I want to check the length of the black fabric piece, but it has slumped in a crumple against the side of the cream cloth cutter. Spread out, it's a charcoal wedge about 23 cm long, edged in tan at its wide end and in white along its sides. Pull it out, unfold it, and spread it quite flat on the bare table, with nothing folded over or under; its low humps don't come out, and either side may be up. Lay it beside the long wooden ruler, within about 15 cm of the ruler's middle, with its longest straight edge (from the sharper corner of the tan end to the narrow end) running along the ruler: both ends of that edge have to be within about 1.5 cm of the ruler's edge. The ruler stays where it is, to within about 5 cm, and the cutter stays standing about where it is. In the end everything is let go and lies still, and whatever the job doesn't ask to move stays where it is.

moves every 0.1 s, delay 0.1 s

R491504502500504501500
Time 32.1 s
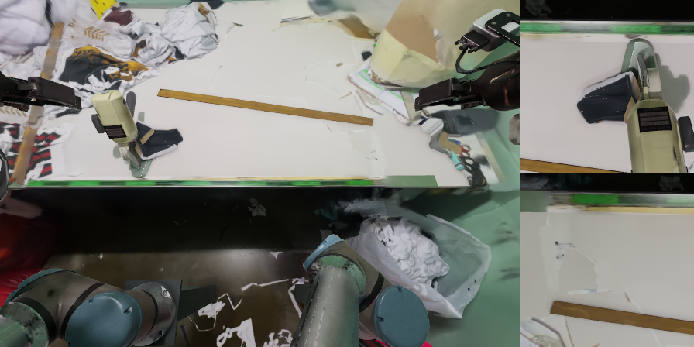C565 R589586327499588548400500498087 L409585325500588548400500500088

R482508505499508502500
R458519512499519505494
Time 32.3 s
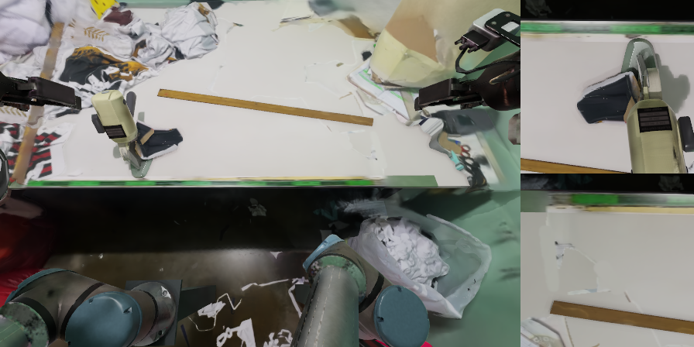C565 R589586327499588548400499499087 L409585325500588548400500500088

R437528517498528507494
R418537523497537509490
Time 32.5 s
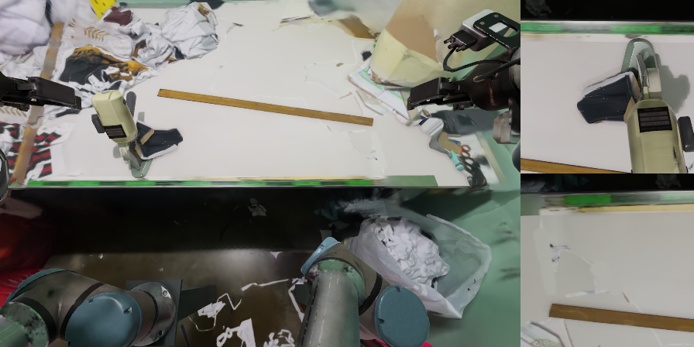C565 R585588328501588547400498505087 L409585325500588548400500500088

R405543526497542511490
R396547528497546511488
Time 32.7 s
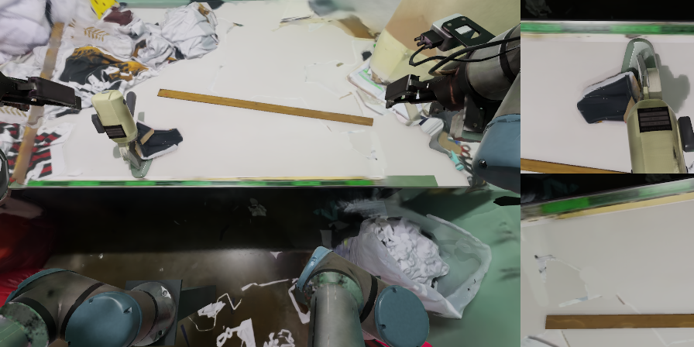C565 R576592331504589545402495519083 L409585325500588548400500500088

R389549530497549512492
R383552531497551512488
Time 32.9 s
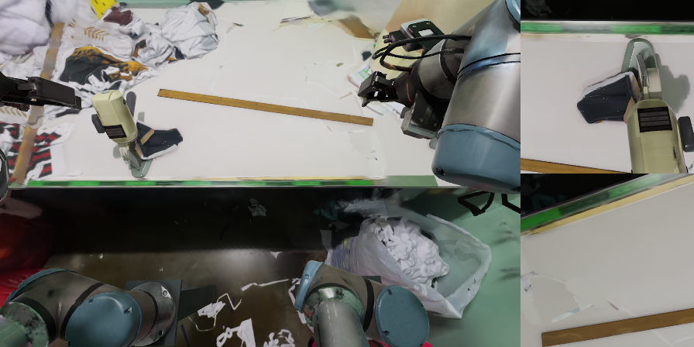C565 R566597334507590543407491535078 L409585325500588548400500500088

R378554532497553513491
R373555533497555513488
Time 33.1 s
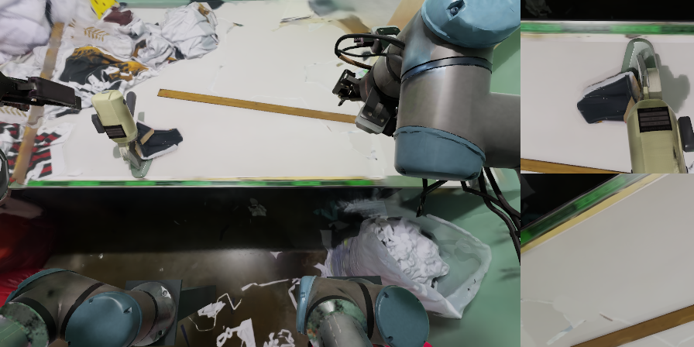C565 R555602338510591540415488551074 L409585325500588548400500500088

R370557533497557513491
R367558533497557513489
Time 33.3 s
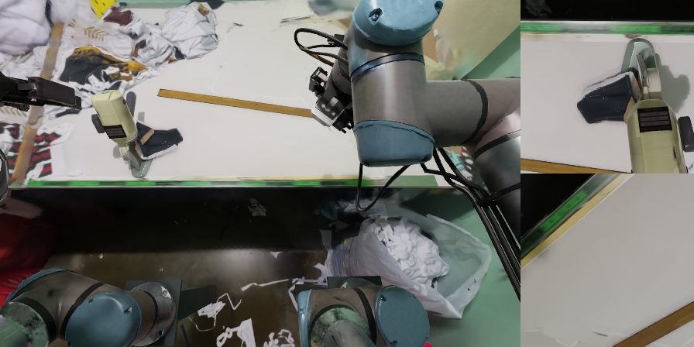C565 R543608341513592536427485566069 L409585325500588548400500500088

R366559533496558513492
R367560532496558513489
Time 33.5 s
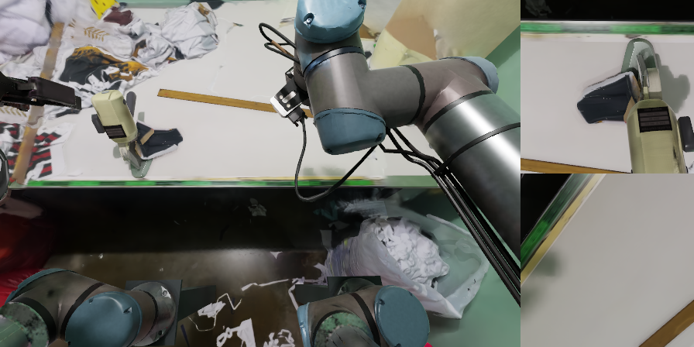C565 R529613345516593532443482580065 L409585325500588548400500500088

R368560531496557513491
R371559531496556513488
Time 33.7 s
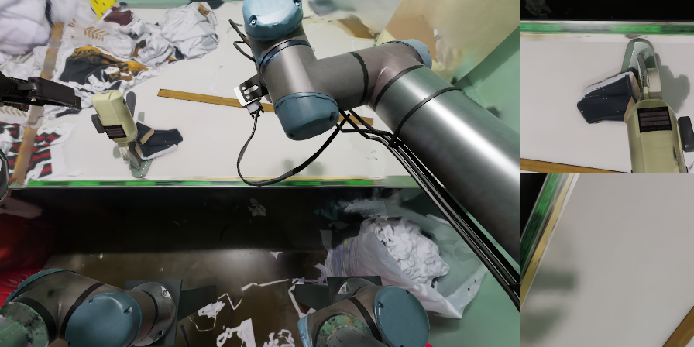C565 R514620350517595527463481591061 L409585325500588548400500500088

R375557530496554512490
R380555529495552512488
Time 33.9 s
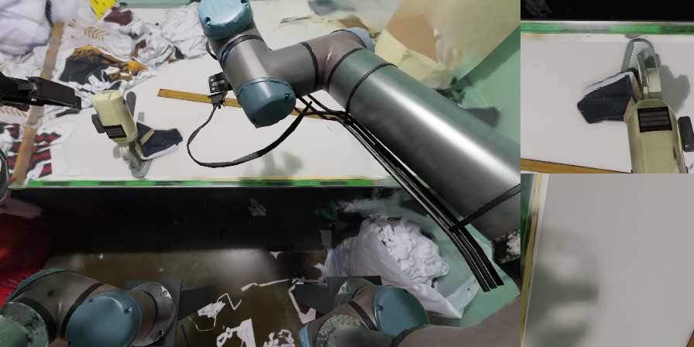C565 R499627354517596521487481597056 L409585325500588548400500500088

R383554528495551512491
R386553528495550512489
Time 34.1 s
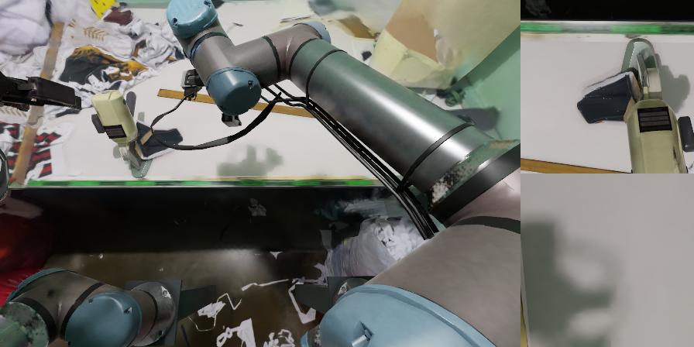C565 R484633358516597516510482598052 L409585325500588548400500500088

R387552528496549512491
R387552528496549512489
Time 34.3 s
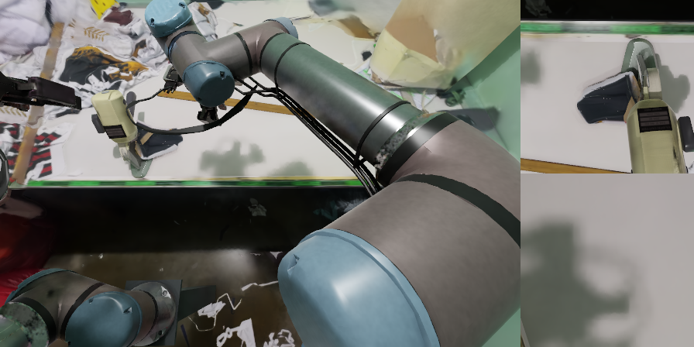C565 R471639362514598511531485594047 L409585325500588548400500500088

R387552528496549512491
R394549526496546511490
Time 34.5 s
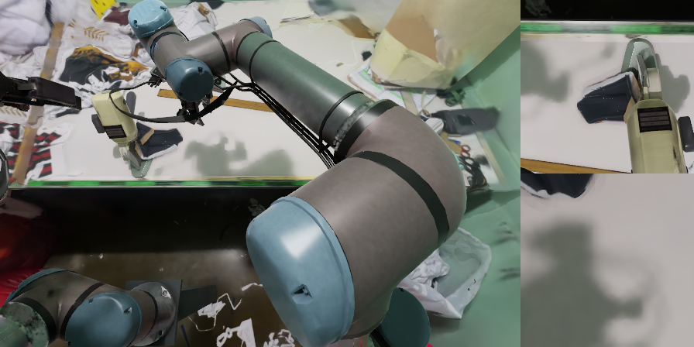C565 R457645365511599507550489586043 L409585325500588548400500500088

R401546524496543511492
R421537519497535509493
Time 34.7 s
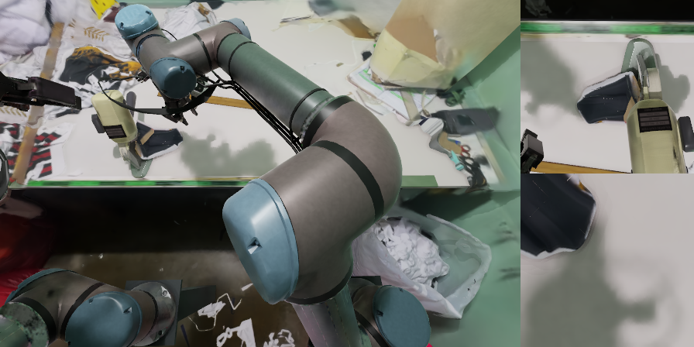C565 R444651369507600504567493574039 L409585325500588548400500500088

R439529515497527507495
R460519509498518504500
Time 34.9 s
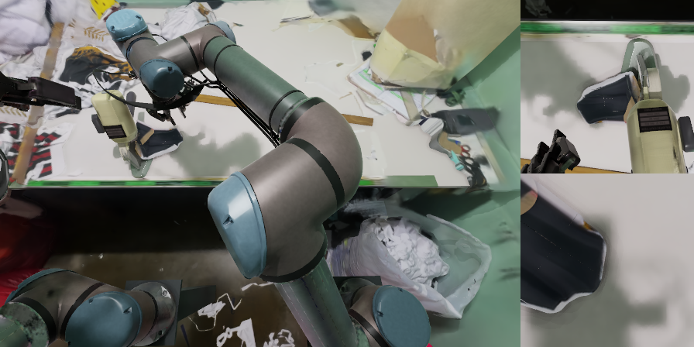C565 R434656372503600502578497563035 L409585325500588548400500500088

R476512505499510502500
R487507502499505501500
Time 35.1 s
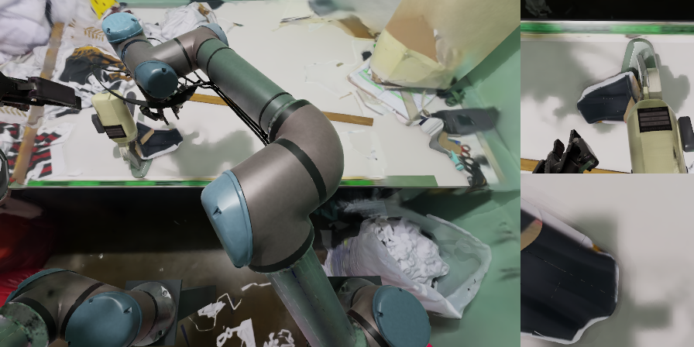C565 R428658373501600501583499556033 L409585325500588548400500500088

R493504501
R497503500
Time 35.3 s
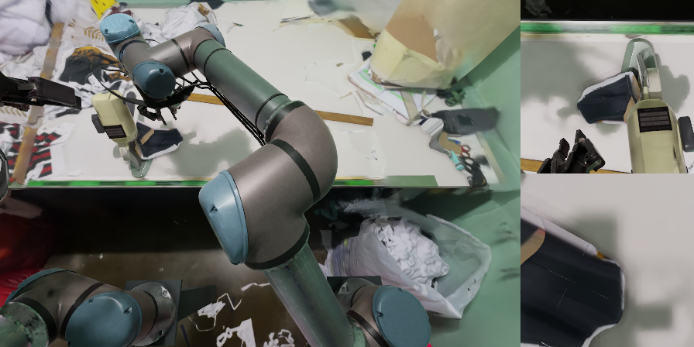C565 R426659374500600500584499554032 L409585325500588548400500500088

R498502500
hold
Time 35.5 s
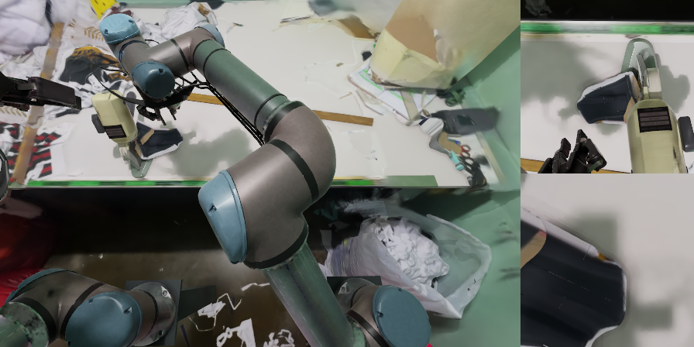C565 R426659374500600500585500553032 L409585325500588548400500500088

hold
hold
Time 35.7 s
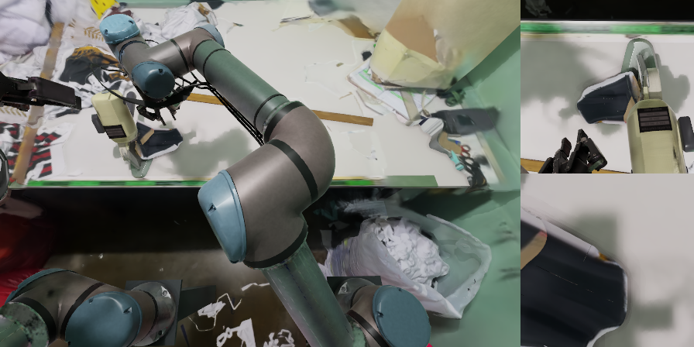C565 R426660374500600500585500553032 L409585325500588548400500500088

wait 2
R510495497500496499500
R520491495501492498500
R547479487502480495507
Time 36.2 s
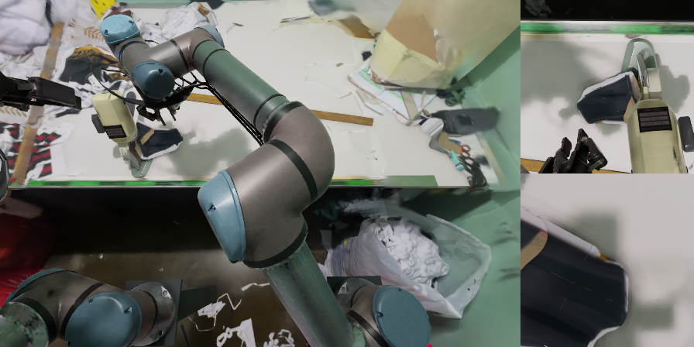C565 R426660373501600500584500554032 L409585325500588548400500500088

R571465483503470493507
R592457476504460490511
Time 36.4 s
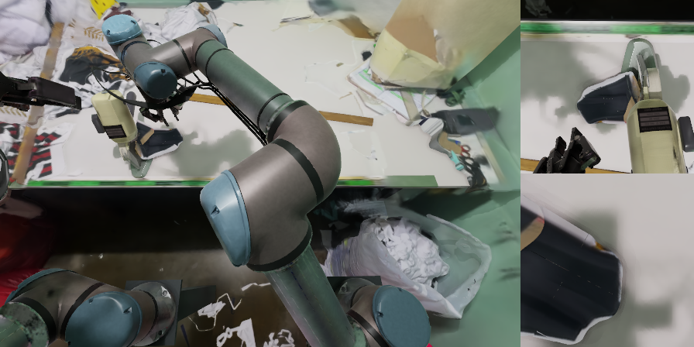C565 R430658372502600500581498559032 L409585325500588548400500500088

R607451472504454489511
R615447469504450488513
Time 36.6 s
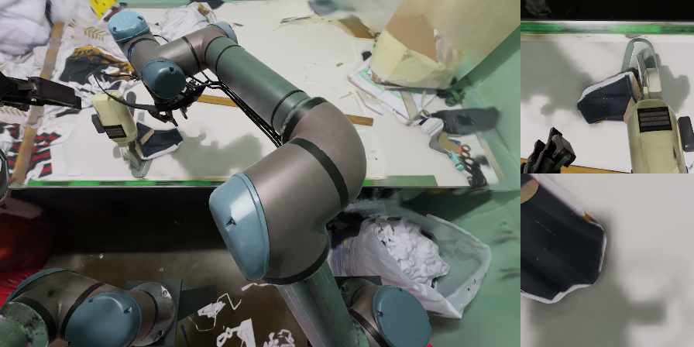C565 R440654369506600502570495571037 L409585325500588548400500500088

R619446468504448487509
R621445467505447487512 L504507505499506502500
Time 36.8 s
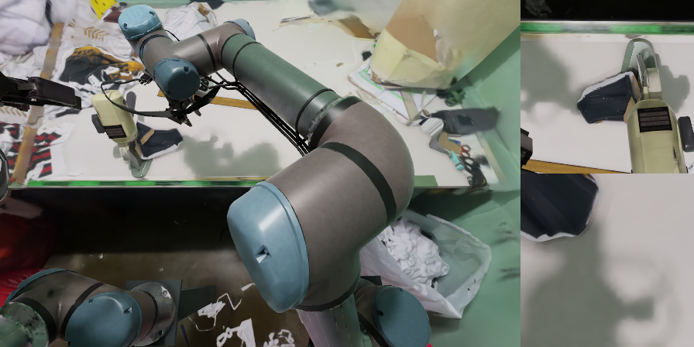C565 R454647366510599505554490584042 L409585325500588548400500500088

R622445467505447486510 L508513509499512503500
R623445467505447486513 L514532522497529507491
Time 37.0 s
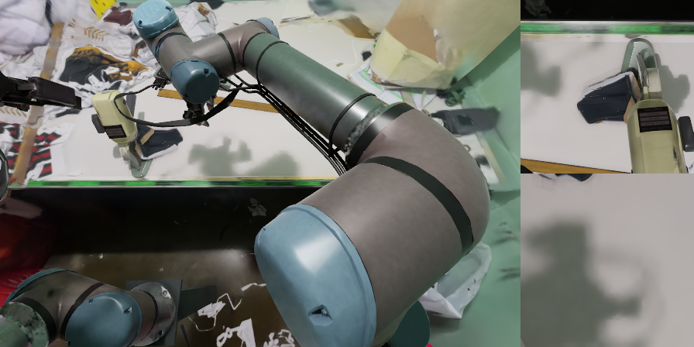C565 R468641362513599510533486593047 L409585325501588548400500501088

R623446466505447486510 L519548533496543511491
R622446466505447486513 L522564544495558515483
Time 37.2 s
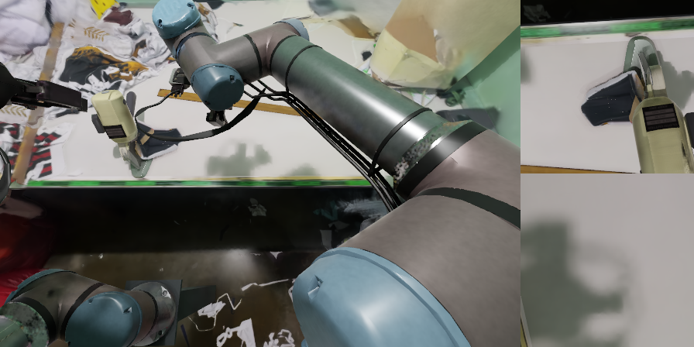C565 R483634358516598515511483598051 L411588327503588547401498511088

R622446466505447486510 L524574551494568517483
R621446466505447486513 L524581555493574518481
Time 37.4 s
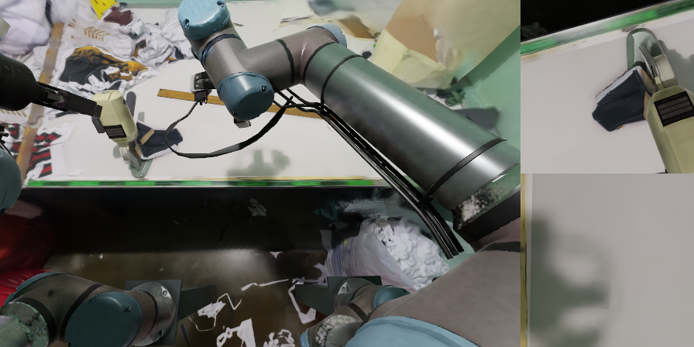C565 R494629355517597519494482598055 L413593330506589545404494526083

R621446466505447486510 L524584556493577519485
R621447466505447486513 L522586557493578519482
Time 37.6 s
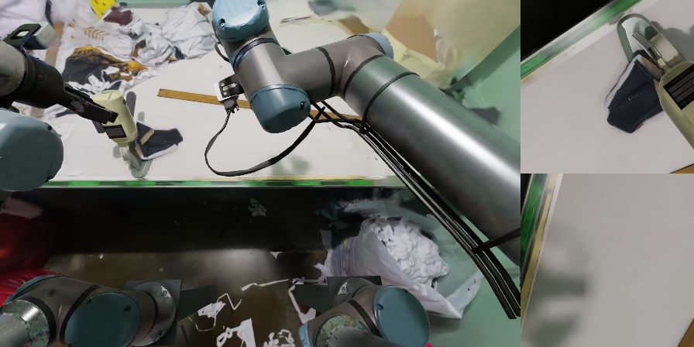C565 R512621350518595526465481592061 L417605338513592538421487560073

R620447465505447486510 L521587558493579519485
R620447465505447486513 L519586558493579519481
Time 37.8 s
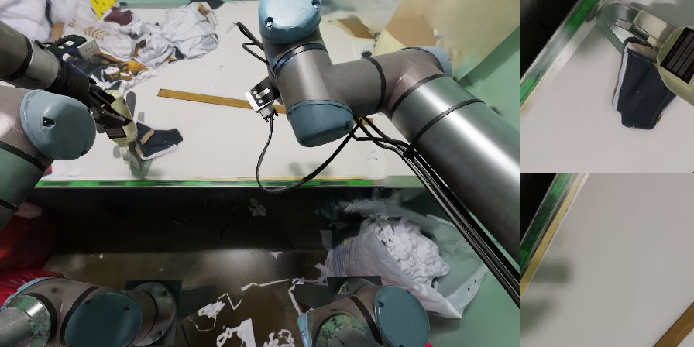C565 R527614346516593532445482582066 L420615345516594530446483582065

R620447465505446486509 L517587559493579519484
R621446464505445485512 L515587559493579519481
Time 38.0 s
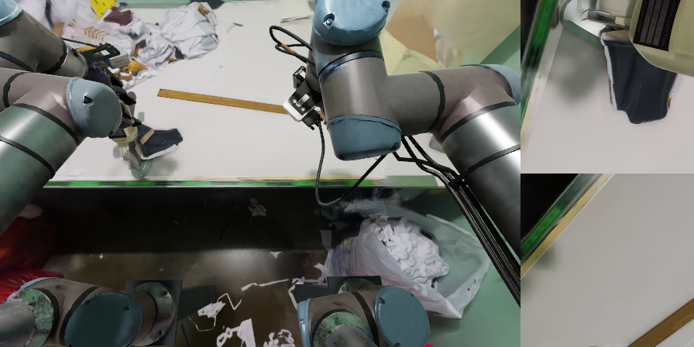C565 R540608342514592536429484568071 L422625352517596521477483596058

R622445463505445485509 L514587559492579520485
R599455469505455488508 L510566545494560515490
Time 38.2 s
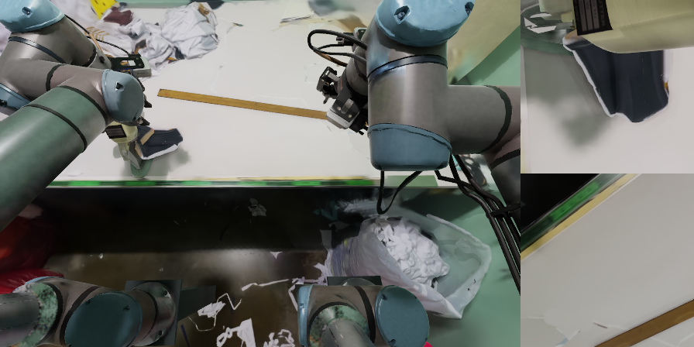C565 R553603339511591540416487553076 L424636359515598513511485598050

R597456470505456488508 L507560540495555514487
R596456470505456488507 L505556537495551513491
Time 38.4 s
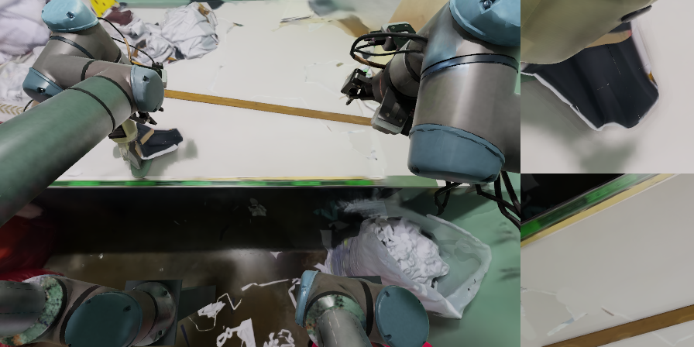C565 R564598335507590542408490537081 L425645365510599507540490591042

R581462475505462490505 L502547531496543511493
R567466479504469491505 L500539527496536509492
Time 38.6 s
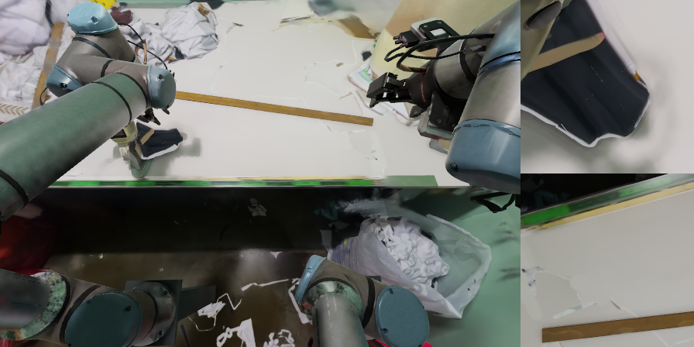C565 R575593332504590544403493521083 L426652370506600503558494581039

R547475485504478494500 L499526518497524506500
R529484490503487496500 L499516511498514503500
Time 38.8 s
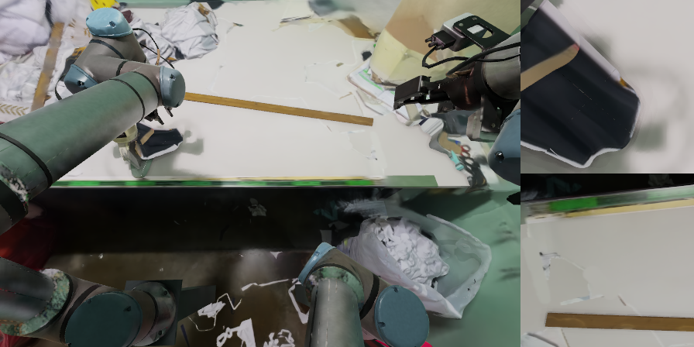C565 R582590330501589546401496510085 L426656372503600501568497573035

R515491494502493498500 L499508506499508502500
R507495497501497499500 L500504503500504501500
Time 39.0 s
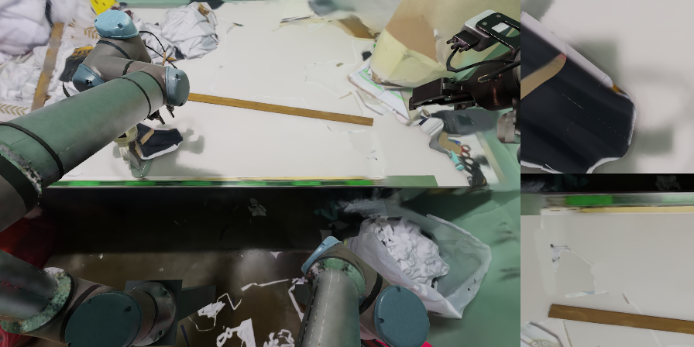C565 R588587328499588547400499500087 L426659375500600500575500566034

R503497498 L500502502
R502498499
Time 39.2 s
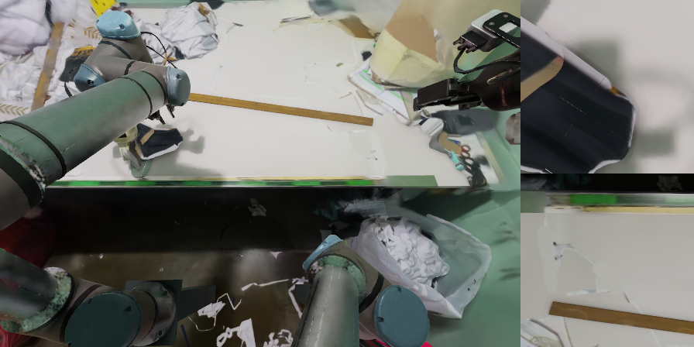C565 R589587327498588548400499499087 L426659375500600500577500564034

hold
hold
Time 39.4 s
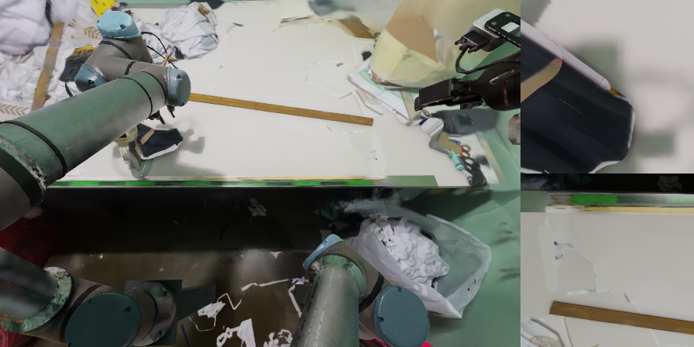C565 R589586327498588548400499498087 L426660375500600500577500564034

hold
hold
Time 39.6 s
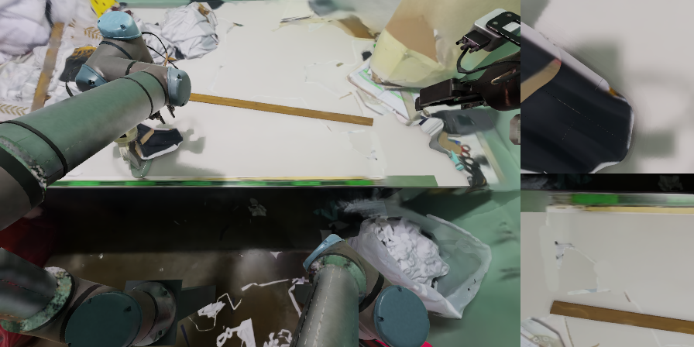C565 R589586327499588548400499498087 L426660375500600500577500563034

hold
L499507500
L499513501
L497532504
L495549507
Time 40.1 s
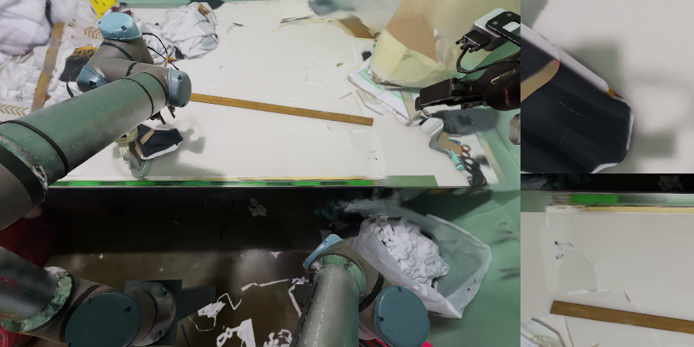C565 R589586327499588548400499499087 L426661376500600500577500563034

L493564509
L492575511
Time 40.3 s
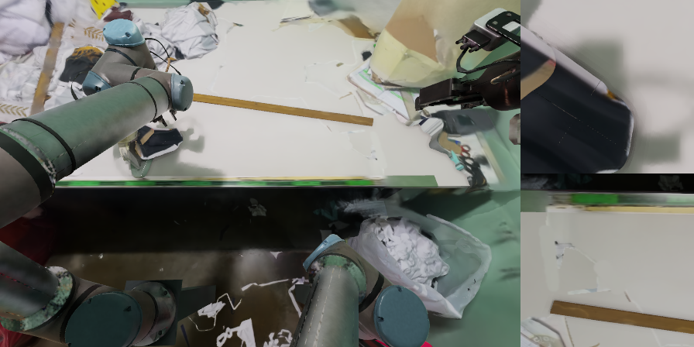C565 R589586327499588548400499499087 L426666376500600500577500563034

L492570509
L494562507
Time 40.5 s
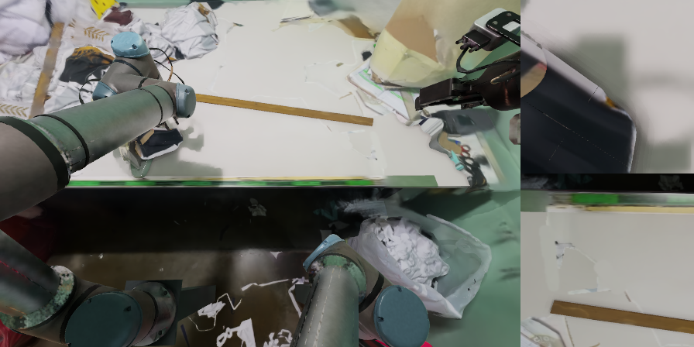C565 R589586327499588548400499499087 L425675378500600500577500563034

L495547504
L497536502
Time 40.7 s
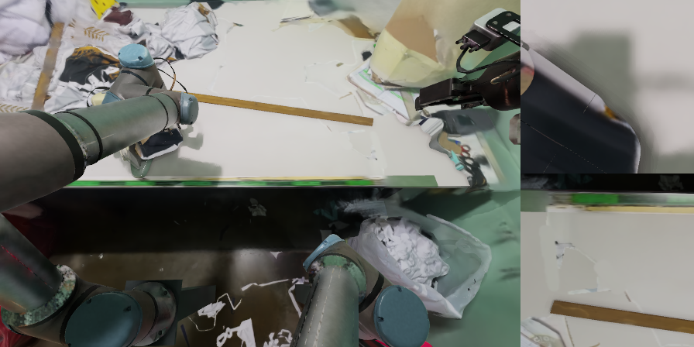C565 R589586327499588548400499499087 L424682379500600500577500563034

L498524500
L498517500
